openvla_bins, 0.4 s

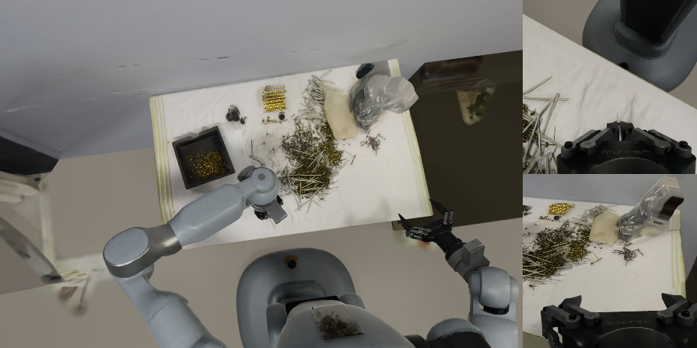R 453 96 1080, -32 -60 73, 91 -40 7, 102. L 39 138 1213, 16 35 92, -79 61 -9, 4. Camera 1230, 0 -16 -99

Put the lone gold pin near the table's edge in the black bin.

128 128 128 128 128 128 255 127 127 120 128 128 128 0
